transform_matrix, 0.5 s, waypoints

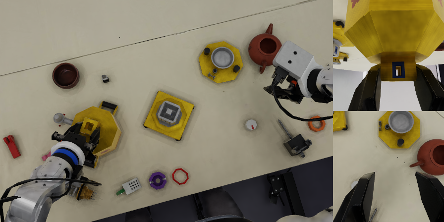R 305 -236 131, 41 40 -82, 70 -71 0, 47. L 295 165 103, 60 -37 -71, 52 86 -1, 32. Camera 139 34 833, 21 -5 -98, -22 -97 0
right matrix: 0.583 0.701 0.411 0.305 0.576 -0.713 0.400 -0.236 0.573 0.004 -0.820 0.131; gripper: 0.047
left matrix: -0.612 0.517 0.599 0.295 0.360 0.856 -0.371 0.165 -0.705 -0.012 -0.709 0.103; gripper: 0.032

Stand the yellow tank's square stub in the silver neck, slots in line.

right matrix: 0.337 0.880 0.335 0.303 0.649 -0.475 0.595 -0.173 0.682 0.017 -0.731 0.164; gripper: 0.029
left matrix: -0.648 0.500 0.574 0.292 0.318 0.863 -0.393 0.163 -0.692 -0.072 -0.718 0.130; gripper: 0.000
